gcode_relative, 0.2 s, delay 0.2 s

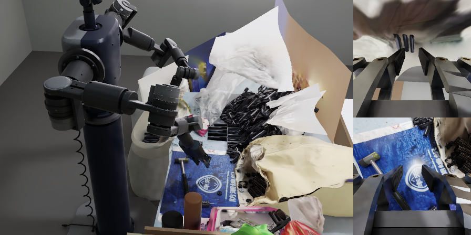R 467 -120 90, 29 41 -87, 90 -41 11, 41. L 217 280 14, -34 5 -94, -1 -100 -5, 30. Camera 502 -1497 1273, -9 82 -56, 99 11 0

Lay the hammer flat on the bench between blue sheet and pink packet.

T1 G91 G1 X-32.0 Y12.6 Z-1.8 A-5.1 B5.7 C13.3 S43.9
T2 G91 G1 X0.0 Y0.0 Z0.0 A0.0 B0.0 C0.0 S32.6
